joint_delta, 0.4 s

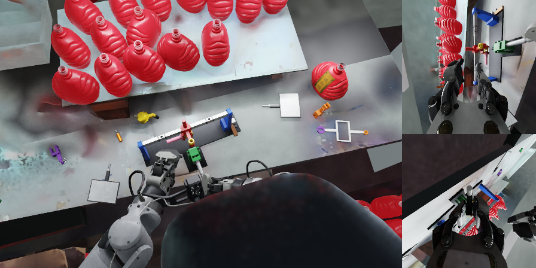R joints -103 -85 78 -113 134 -6 -55, 323 -23 74, 44 66 -61, -9 70 71, 17. L joints 84 -52 -50 -125 129 -19 -24, 389 52 207, 76 -53 -38, -48 -4 -88, 24. Camera 163 35 1042, 31 -8 -95, -26 -97 0

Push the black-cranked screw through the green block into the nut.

R519497499504498485485483 L500500500500500500500501
